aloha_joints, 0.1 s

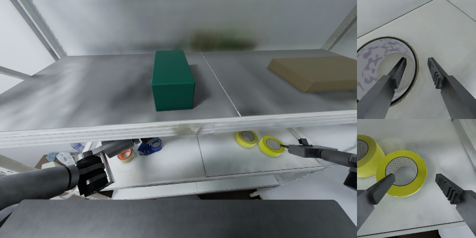R joints 97 -14 47 106 21 -31 -118, 414 -632 101, 67 -2 -74, -3 -100 1, 61. L joints -123 -106 147 -56 -1 52 -31, 602 70 39, 54 -34 -77, -53 -85 1, 33. Torso joints 75. Base. Camera 81 0 686, 68 0 -73, 0 -100 0
[-2.153, -1.857, 2.574, -0.974, -0.009, 0.903, -0.548, 0.42, 1.691, -0.245, 0.820, 1.851, 0.365, -0.536, -2.056, 0.78, 0.075, 0.000, 0.000, 0.000]

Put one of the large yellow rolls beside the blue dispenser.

[-2.153, -1.827, 2.580, -1.105, -0.028, 1.009, -0.548, 0.43, 1.759, -0.284, 0.780, 1.794, 0.409, -0.538, -2.120, 0.77, 0.075, 0.000, 0.000, 0.000]
